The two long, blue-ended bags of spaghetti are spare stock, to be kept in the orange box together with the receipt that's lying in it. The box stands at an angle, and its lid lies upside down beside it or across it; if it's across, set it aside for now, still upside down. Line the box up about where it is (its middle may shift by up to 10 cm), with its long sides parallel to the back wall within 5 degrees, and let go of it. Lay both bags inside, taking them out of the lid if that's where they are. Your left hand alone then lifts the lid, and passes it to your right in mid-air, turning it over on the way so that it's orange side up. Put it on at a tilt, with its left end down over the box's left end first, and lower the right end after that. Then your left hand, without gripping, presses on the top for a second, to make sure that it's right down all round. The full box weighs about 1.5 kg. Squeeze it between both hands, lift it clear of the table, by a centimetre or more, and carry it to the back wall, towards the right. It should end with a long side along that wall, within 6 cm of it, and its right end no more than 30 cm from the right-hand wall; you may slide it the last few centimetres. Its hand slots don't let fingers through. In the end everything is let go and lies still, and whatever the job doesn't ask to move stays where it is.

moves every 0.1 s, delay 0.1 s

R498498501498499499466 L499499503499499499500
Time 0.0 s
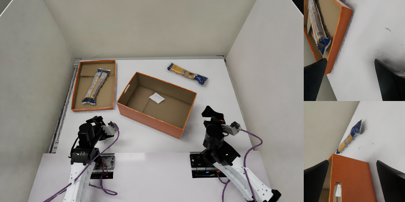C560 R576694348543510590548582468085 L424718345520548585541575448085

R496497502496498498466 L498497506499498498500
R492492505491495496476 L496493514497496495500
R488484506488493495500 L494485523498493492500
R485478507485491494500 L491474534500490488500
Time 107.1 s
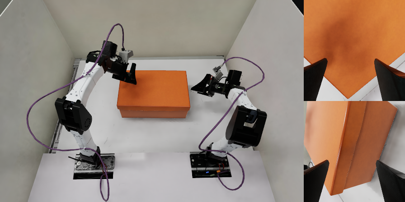C560 R558694385426540555560576525084 L464679390556576533579463451084

L465491496494489483500
L474490497497491486500
L473495499496490485500
L475500498496490483500
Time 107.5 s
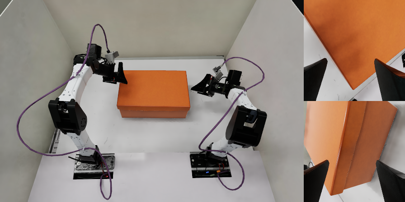C560 R558694385426540555560576525084 L453682389561572533579450464084

L475507498494489481500
L475509500495488482500
L483505502497491485500
L491502502499493486500
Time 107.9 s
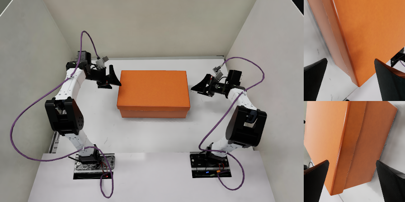C560 R558694385426540555560576525084 L445689388567566533573435480084

L494499503500495488500
L494501503500495489500
L493500503500495491500
L494501503500496492500
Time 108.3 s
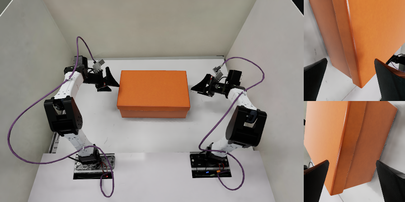C560 R558694385426540555560576525084 L443692388572560535568428485084

L495499503500496494500
L495500503500497494500
L495501503499497494500
L494503502498496494500
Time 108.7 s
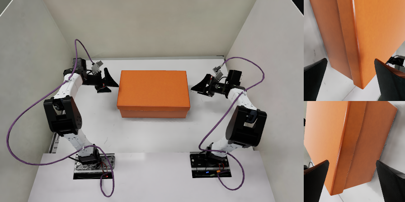C560 R558694385426540555560576525084 L442693388573558536565425487084

L495503502498497495500
L496503502499497496500
L497500503499498497500
L497499502500499497500
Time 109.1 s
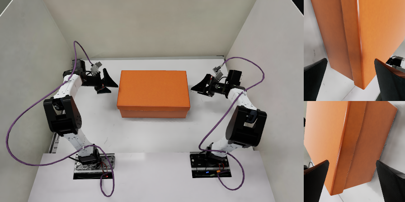C560 R558694385426540555560576525084 L442694388574557537564424489084

L497498502
L497498502
L497498503
L497498503
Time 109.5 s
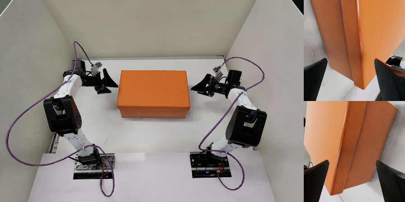C560 R558694385426540555560576525084 L442694388574556536563423489084

L497499503
L497498503
L497498502
L497498502
R490501500 L506499502
R479502500 L516500502
R481502500 L516500501
R481507499 L519500501
R487508499 L517499503
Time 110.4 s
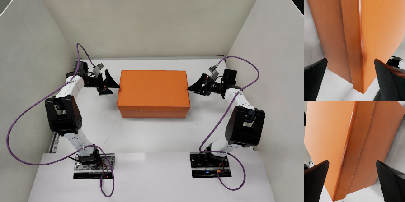C560 R552695385425540553559576526084 L446697387576555535562422491084

R488508499501503500500 L513499504503497501500
R488506499 L512498504503497501500
R491504500502503500500 L509496505504497502500
R492503500502503500500 L508495506505497502500
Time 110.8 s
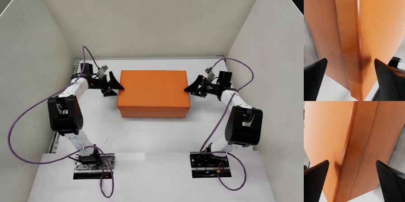C560 R548698385425540553559577525084 L450700387576555534561421492084

R494502499 L505494505504498502500
R494501498 L505493505504498502500
R494500498 L505491505504498502500
R494500498 L505492504504498502500
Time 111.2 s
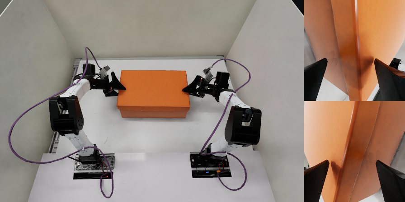C560 R546699385425540553559576525084 L452700387576555535561421492084

R494499498 L506491503504498502500
R495498498 L505491503503498502500
R497498497 L503490503504498502500
R498499497 L501490503503498501500
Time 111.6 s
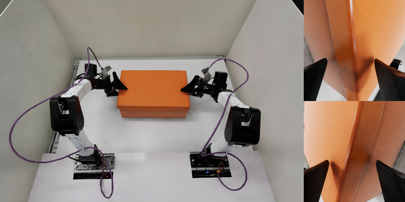C560 R544699386425540553559576525084 L454701387576555535561421492084

R500499496 L500490503504498501500
R500500496 L499491503504498501500
R500500496 L499491503504498502500
R500500496 L499490502504498502500
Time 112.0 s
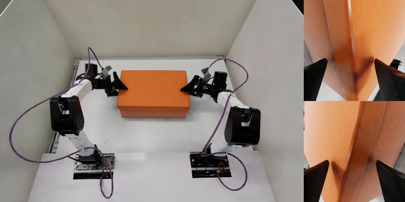C560 R544699386426540554559576525084 L455701387576555535561421492084

R500499496 L499490502504498502500
R500499496 L499490502504498501500
R500499496 L499491503503498501500
R500500496 L499491503503498501500
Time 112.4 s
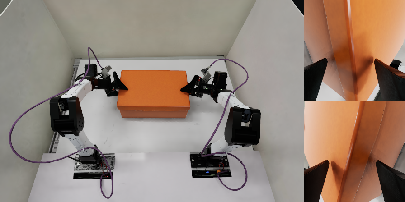C560 R544699386426540554559576525084 L455700387576555535561421492084

R500500496 L499491503503499501500
R500499497 L499491503503499502500
L499491503503499502500
L499491503503499501500
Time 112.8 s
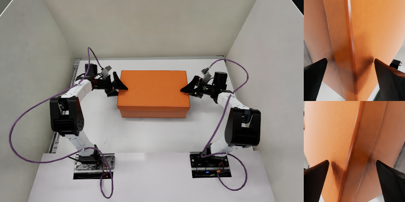C560 R544699385426540554560576525084 L455700387576555535561421492084

L499491503503498501500
L499491503503499501500
L499491503503499501500
R498498500501500500500 L501491502503499501500
R496497500501499501500 L504491501503500500500
R493495501501498502500 L506490501502501499500
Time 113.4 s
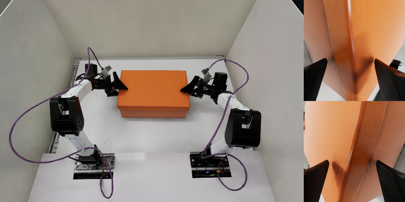C560 R544698385426539555560576526084 L455700387576555535561421492084

R493494501501497502500 L508491500502501498500
R494494501501497502500 L507491501502501498500
R494494500501497502500 L505491501502501498500
R494494501501497502500 L505491501502501498500
